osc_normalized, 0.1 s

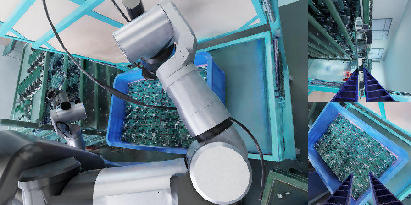R 354 -194 381, 13 55 -83, 73 -62 -30, 36. L 296 390 474, 40 90 -15, 5 14 99, 13. Camera 138 -555 839, 18 64 -75, 14 -77 -62

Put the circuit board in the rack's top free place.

[0.000, 0.000, 0.000, 0.000, 0.000, 0.000, 0.31, -0.030, 0.084, 0.059, 0.016, -0.016, 0.076, 1.00]
